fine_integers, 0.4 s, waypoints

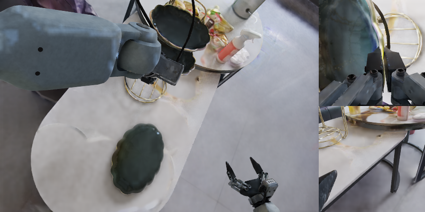R 420 -448 138, 88 37 -29, 39 -92 2, 101. L 583 -87 222, 47 -37 -80, -84 9 -54, 3. Camera 145 65 842, 45 -25 -86, 17 -92 35
42033,-44828,13785,-23072,-4865,-17241,10140,58315,-8690,22202,-18030,22093,-9252,335

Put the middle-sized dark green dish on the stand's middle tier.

42033,-44828,13785,-23072,-4865,-17241,10140,59212,-8675,21012,-18120,22074,-9187,0
